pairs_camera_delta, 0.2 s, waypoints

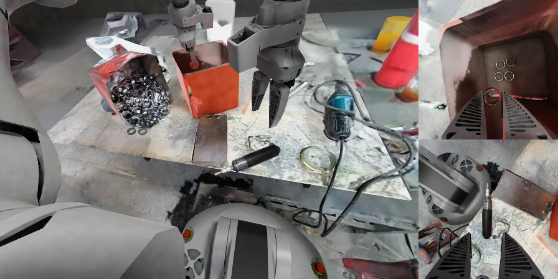R 143 -67 440, 11 65 75, -38 -67 63, 65. L -65 -337 734, 8 33 94, 21 92 -34, 36. Base. Head 15 50. Camera 520, -10 -65 -75

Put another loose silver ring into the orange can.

R: position x=+0 y=+0 z=+0 grip=+2 | L: position x=-4 y=+28 z=+59 grip=-10 | base forward=+0 left=+0 turn_left=+0.0
